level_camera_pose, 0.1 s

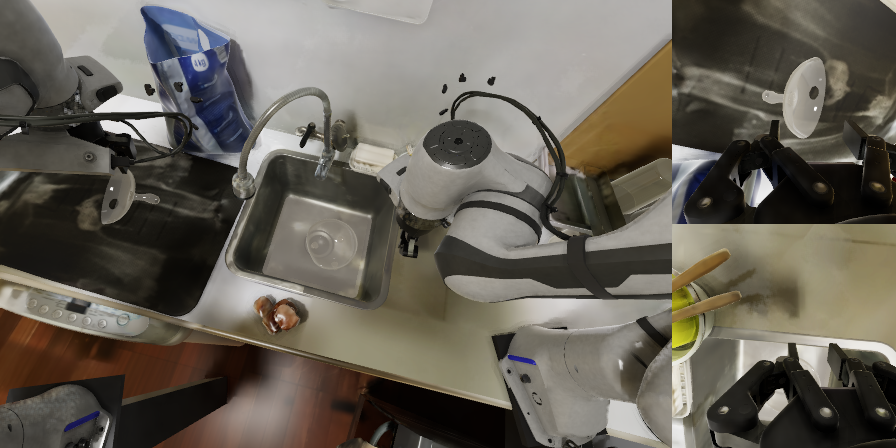R 189 607 232, 11 99 5, -17 7 -98, 40. L -416 525 327, -23 97 2, -97 -23 -12, 70. Camera 885, 6 92 39, 100 -6 0
R547652308511599505483507402040 L396631332477597502403477488070

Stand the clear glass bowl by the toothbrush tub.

R537661306512599508499508400040 L398638335468594492407467486070
